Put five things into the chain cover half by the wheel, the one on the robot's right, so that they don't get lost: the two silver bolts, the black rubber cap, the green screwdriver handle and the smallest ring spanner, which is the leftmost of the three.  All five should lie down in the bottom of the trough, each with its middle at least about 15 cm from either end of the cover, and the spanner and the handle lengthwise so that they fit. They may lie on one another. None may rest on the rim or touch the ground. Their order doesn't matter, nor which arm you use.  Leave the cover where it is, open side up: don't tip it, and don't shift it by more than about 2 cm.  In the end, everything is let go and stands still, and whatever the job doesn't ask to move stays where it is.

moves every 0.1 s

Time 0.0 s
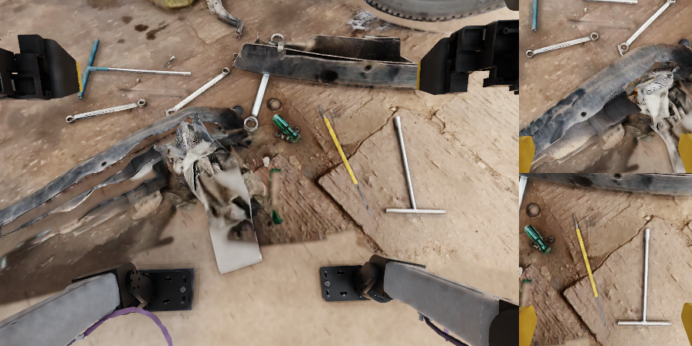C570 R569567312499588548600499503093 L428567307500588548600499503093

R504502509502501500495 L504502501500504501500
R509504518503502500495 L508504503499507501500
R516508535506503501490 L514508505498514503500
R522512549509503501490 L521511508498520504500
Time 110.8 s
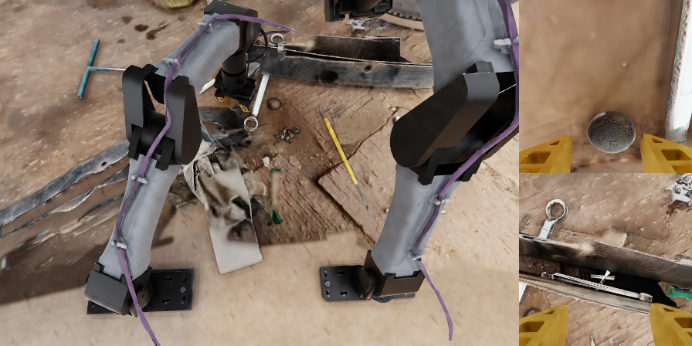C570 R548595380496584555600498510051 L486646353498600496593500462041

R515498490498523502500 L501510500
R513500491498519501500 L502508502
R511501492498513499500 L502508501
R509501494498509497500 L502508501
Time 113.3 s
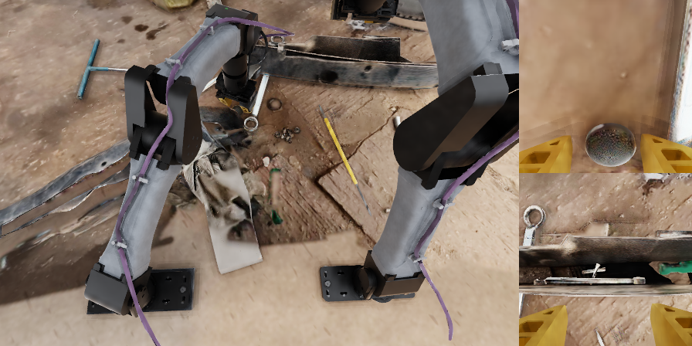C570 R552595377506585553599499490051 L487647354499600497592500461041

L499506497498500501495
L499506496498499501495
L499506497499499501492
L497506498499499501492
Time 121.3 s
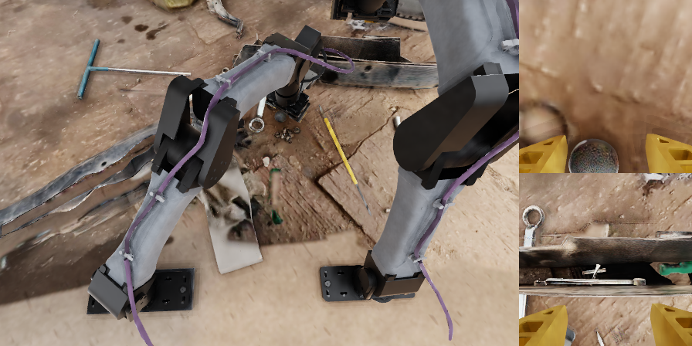C570 R552595377506585553599499490051 L523647351515597518581498441048

L499496499
L499495499
L499496499
L499496499
L498486498501500498500
L498477498503500498500
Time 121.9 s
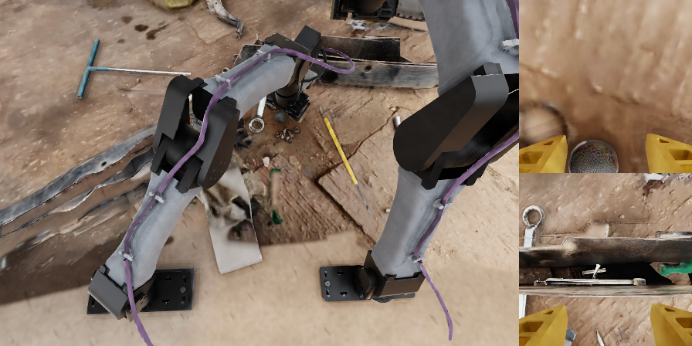C570 R552595377506585553599499490051 L523647351516597519581498442048

L498463497505500496500
L498448497507501495500
R496502495498496499500 L494436498509500495500
R491505491496492498500 L493424503513499493500
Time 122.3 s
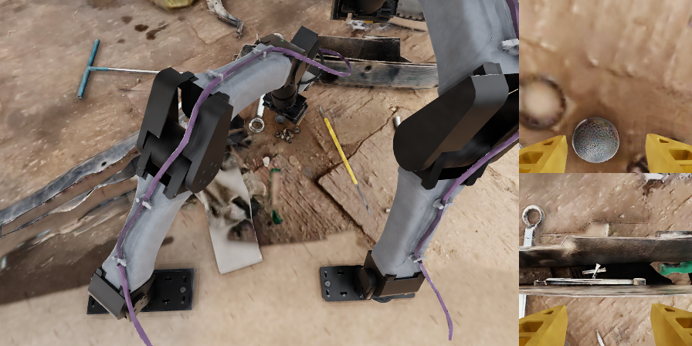C570 R552596377506585553600499490051 L521643347517597518581497441048

R483510482493485497500 L482419504514497493500
R477511475491479496500 L469420503514494493500
R469513466489472496500 L453422500513491494500
R465514460487467495500 L438424501512488495500
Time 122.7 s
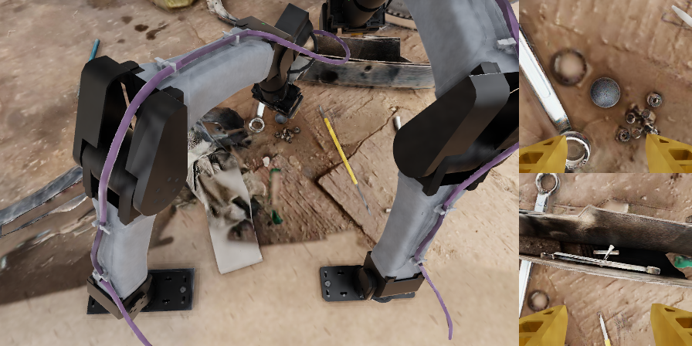C570 R545601371499589546600497509051 L512627342521594525583497444048

R463520455485463495500 L430423502512485496500
R463525453483461494500 L429423500512485496500
R465534455481461493500 L430425496512484497500
R467539457480461491500 L429429491511484498500
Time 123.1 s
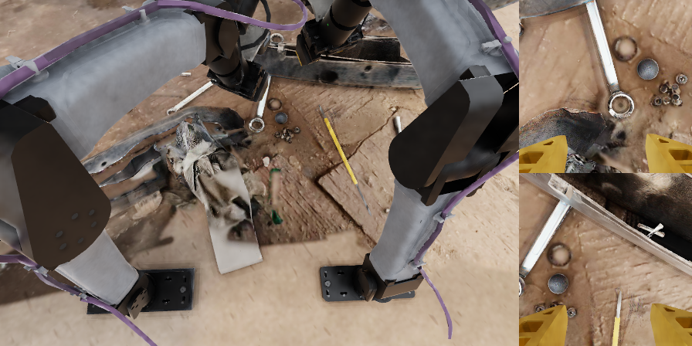C570 R532607360490594532590495544051 L492609342521591537590497456048

R471548462479463489500 L426432487509482499500
R475560465476465486500 L423435482507481500500
R482569471475470484500 L424439480506481501500
R489568475475475484500 L427443477504481502500
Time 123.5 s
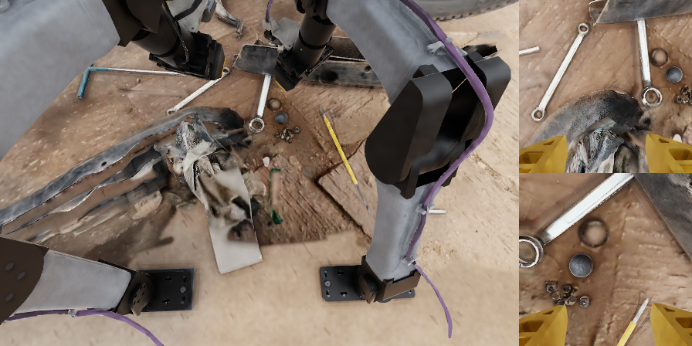C570 R521620353491598515571496571051 L471592340517587547596496473048

R496549481481481486500 L437450477503483503500
R502532485486485488500 L444455478503485503500
R507519487490490490500 L457457483504488503500
R510515489491493491500 L465457486505490502500
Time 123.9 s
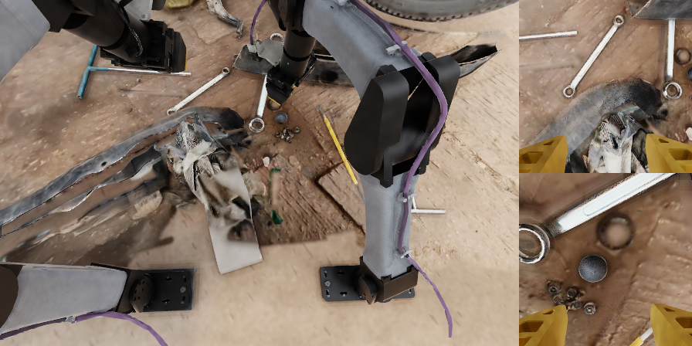C570 R518627351495600507561497579051 L458586336511587548599496485048

R511515489491496492500 L475462489506493502500
R510516489491497493500 L482468490505495503500
R510517489491497493500 L486471490505496503500
R510517489491497493500 L487472491505496503500
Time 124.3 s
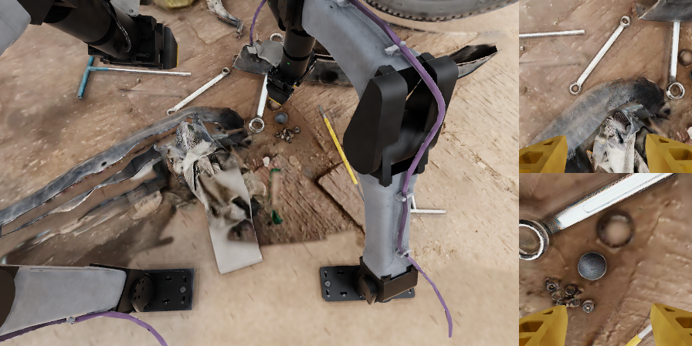C570 R519628351497600506559497580051 L455584336510587547599496488048

R509515490492498494500 L488471492506496503500
R507509491494499495500 L488471493506496503500
R505502494496500497500 L488473494506496503500
R502498497 L490482496504497502500
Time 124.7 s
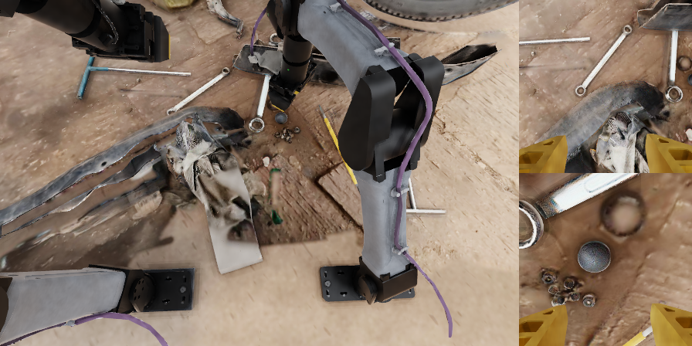C570 R521631349502600500558499581051 L454577334508585552599497489048

L493495498
L497504500
L500506501
L501505502
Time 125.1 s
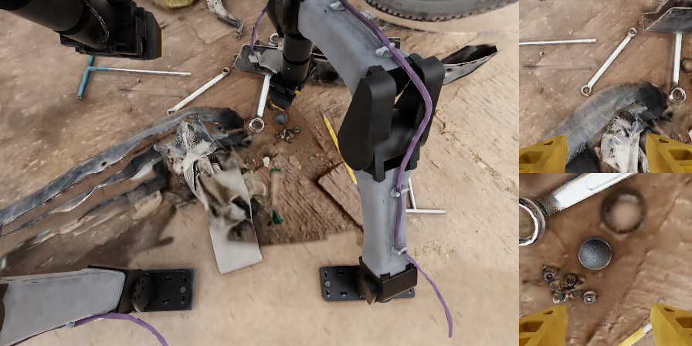C570 R521630349502600499558500581051 L452576333506585553600499491048

L501505502
L501505502
L501505502
L501504502
L501504502
L501504502
L501504502
L501502501
hold
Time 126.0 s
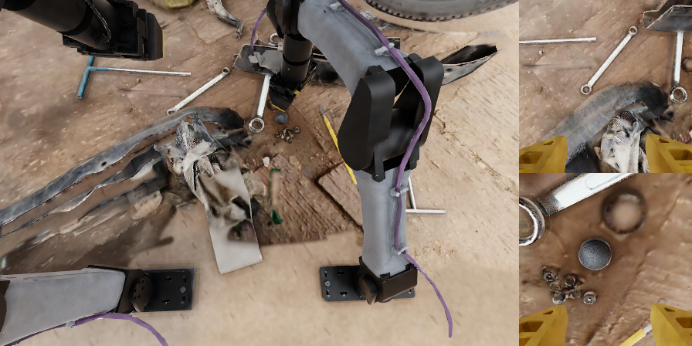C570 R521631349502600499558500581051 L452577334506585552600499491048

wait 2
R496508499499500499500
R493517499499500498500
R490527498498500497500
R488533498498500495500
R491531500499501496500
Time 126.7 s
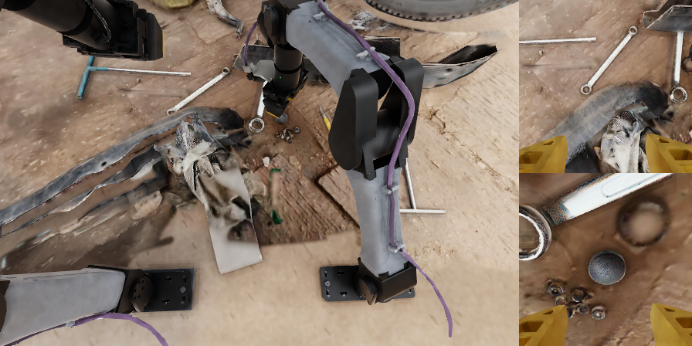C570 R517638347505600495557502582051 L452577334506585552600499491048

R495528502500501497500
R499521504
R502517505502502499500
R502515505503502499500
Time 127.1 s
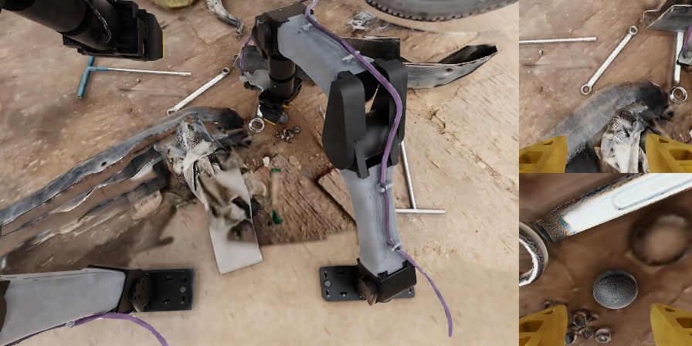C570 R516643346506600493557502582052 L452577334506585552600499491048

R502514505
R502513505
R501511505
R501510504
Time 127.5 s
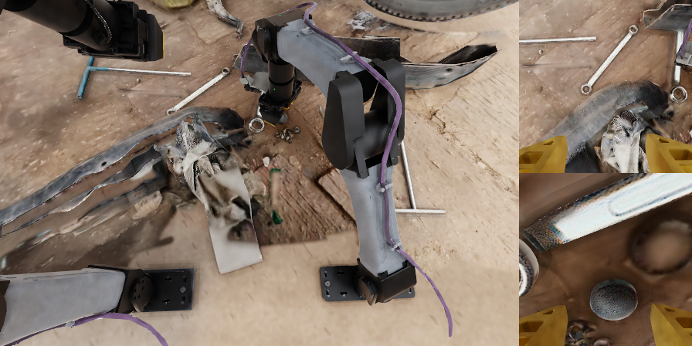C570 R516646347507600494557501582052 L452577334506585552600499491048

R502508503
R501506503
R502506503
R502506502
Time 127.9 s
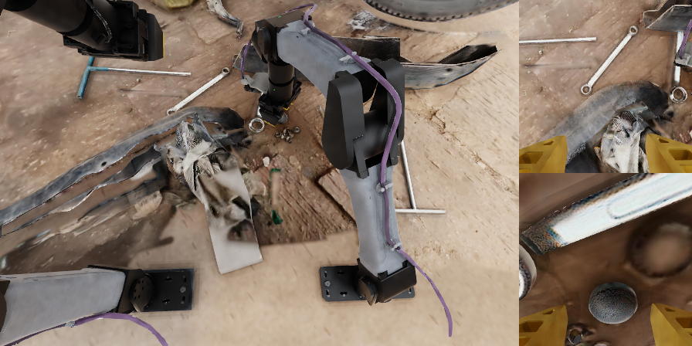C570 R516646347506600495557501582052 L452577334506585552600499491048

R502506502
R502505502
R501502502
R500501502
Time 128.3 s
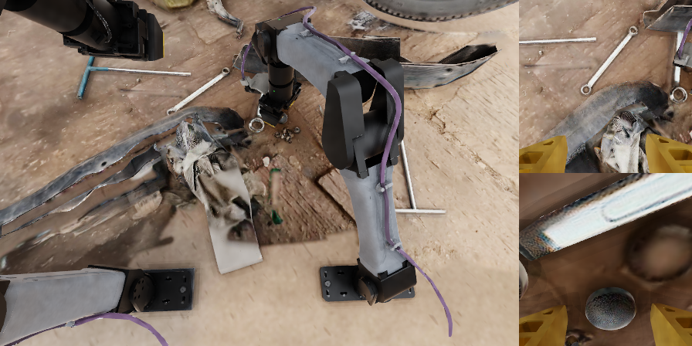C570 R516647347507600496558500582052 L452577334506585552600499491048

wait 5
R501502500
R501504500
R501503500
R501503500
R501503500499500500495
R501503500499500500495
